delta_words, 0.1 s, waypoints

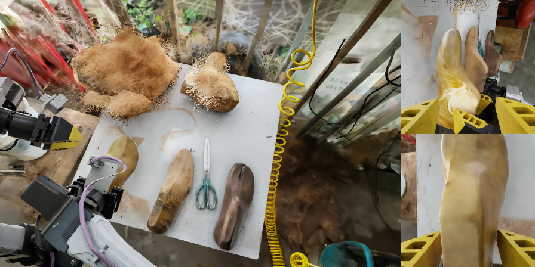R -247 661 120, -6 87 49, 95 21 -25, 52. L -313 598 226, 83 55 -9, 55 -83 -6, 56. Camera 762, 0 93 38, 100 0 0

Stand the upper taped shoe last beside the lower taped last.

R right 32 down 15 tipnear 4 ccw 1 tipright 7 close 41 L left 8 down 6 away 1 tipleft 4 close 1
